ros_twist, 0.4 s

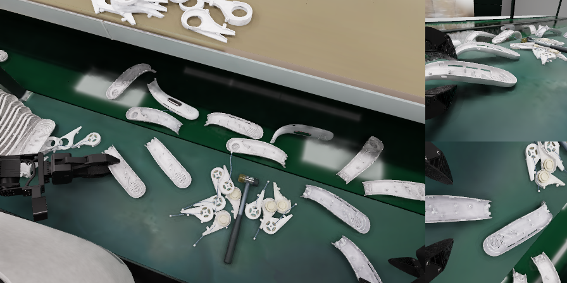R 236 -585 81, 25 24 -94, 71 -71 0, 85. L 277 152 40, 50 -72 -48, -36 33 -87, 39. Camera 146 -204 759, 38 13 -91, 33 -95 0

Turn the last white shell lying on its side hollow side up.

right_twist: {linear: {x: 0.000, y: 0.000, z: 0.000}, angular: {x: 0.00, y: 0.00, z: 0.00}}
right_gripper: {position: 0.085}
left_twist: {linear: {x: -0.026, y: 0.037, z: 0.020}, angular: {x: 0.00, y: 0.00, z: 0.00}}
left_gripper: {position: 0.040}
